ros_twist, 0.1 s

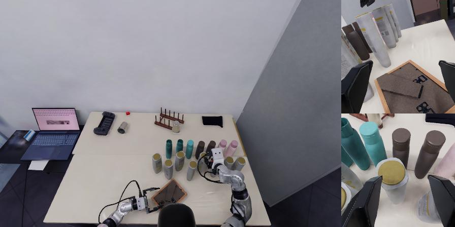R 384 -203 213, 82 12 -56, 14 -99 0, 52. L 216 74 123, 24 -97 -2, -92 -22 -32, 75. Camera -43 44 1009, 69 -4 -72, -4 -100 2

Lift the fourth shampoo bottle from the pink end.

right_twist: {linear: {x: 0.011, y: 0.026, z: -0.009}, angular: {x: 0.00, y: 0.10, z: 0.10}}
right_gripper: {position: 0.053}
left_twist: {linear: {x: 0.000, y: 0.000, z: 0.000}, angular: {x: 0.00, y: 0.00, z: 0.00}}
left_gripper: {position: 0.076}
